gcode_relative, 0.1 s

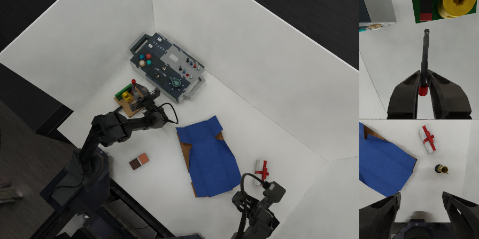R 298 -290 346, 26 0 -97, 2 -100 1, 67. L 388 365 182, 23 97 -8, -95 24 20, 8. Camera 205 -39 1269, 17 13 -98, 64 -77 1

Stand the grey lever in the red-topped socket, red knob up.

T2 G91 G1 X0.5 Y-0.1 Z-0.2 A0.0 B0.0 C0.0 S0.0
